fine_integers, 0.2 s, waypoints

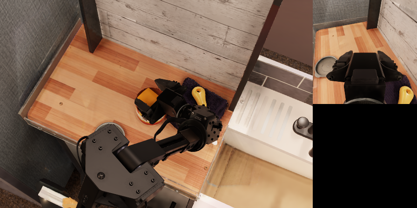R 322 15 79, 25 83 -49, 96 -28 1, 48. Camera 22 -147 866, 34 17 -93, 45 -89 0
32242,1490,7904,-18350,-13806,-10776,4831

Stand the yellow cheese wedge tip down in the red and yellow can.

32070,765,8562,-18464,-13699,-10690,4992
